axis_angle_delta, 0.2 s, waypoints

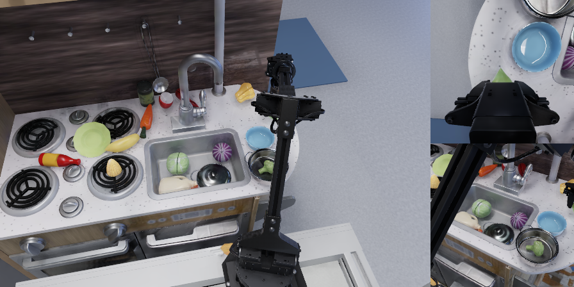R 412 -143 61, -1 0 -100, -11 99 0, 35. Camera -181 122 711, 61 -11 -79, -18 -98 0

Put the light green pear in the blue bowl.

position: -0.1 0.1 0.1; rotation: -0.33 -0.91 0.26 1.4; gripper: 2.8
